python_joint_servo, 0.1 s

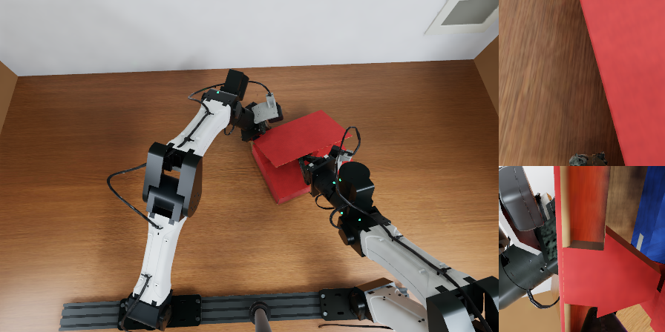R joints 14 76 22 32 -13 85, 349 -121 136, 82 44 -38, -33 -17 -93, 0. L joints -22 145 120 -45 37 55, 484 -47 38, 4 -66 -75, -99 -11 4, 0. Camera 68 20 797, 37 -1 -93, -4 -100 -1
right.servo_j([0.238, 1.334, 0.384, 0.552, -0.236, 1.481])
right.gripper.move(0.000)
left.servo_j([-0.376, 2.528, 2.102, -0.785, 0.646, 0.962])
left.gripper.move(0.000)

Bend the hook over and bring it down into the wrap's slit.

right.servo_j([0.236, 1.317, 0.400, 0.549, -0.233, 1.472])
